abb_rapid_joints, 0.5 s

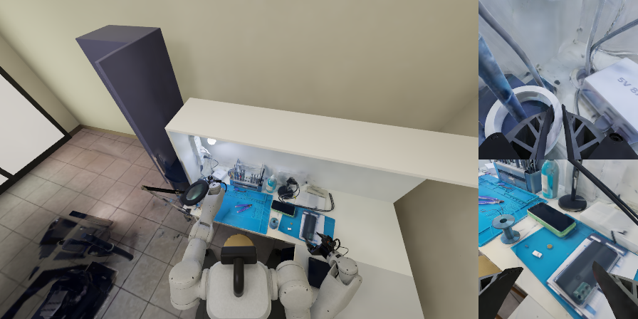R joints -124 -79 154 -122 -1 29 80, 254 -412 150, 76 27 -58, 35 -94 2, 82. L joints 41 -87 -66 -33 -42 20 38, 713 252 46, 72 36 -60, 43 -90 -2, 13. Camera -72 -26 1251, 64 3 -77, 0 -100 -3
T_ROB_R: MoveAbsJ [-124.1,-79.2,153.8,-121.9,-0.6,28.6,80.1], vmax, fine, tool0;
T_ROB_R: g_MoveTo 82.2;
T_ROB_L: MoveAbsJ [41.4,-86.9,-65.9,-33.2,-41.7,20.0,37.9], vmax, fine, tool0;
T_ROB_L: g_MoveTo 13.2;

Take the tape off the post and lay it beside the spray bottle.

T_ROB_L: MoveAbsJ [46.3,-85.1,-68.3,-51.9,-44.0,30.8,47.0], vmax, fine, tool0;
T_ROB_L: g_MoveTo 6.7;
